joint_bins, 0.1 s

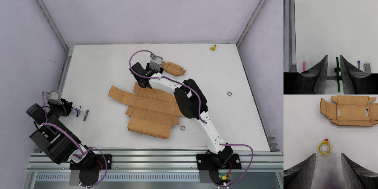R joints 43 139 110 -31 58 55, 484 -30 43, 77 -44 -46, -49 -87 2, 44. L joints 50 79 25 20 56 28, 291 446 76, 93 -19 -31, -18 -98 4, 20. Camera -167 21 946, 50 4 -87, 0 -100 -4

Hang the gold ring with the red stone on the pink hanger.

128 128 128 128 128 128 129 128 128 128 128 128 129 62
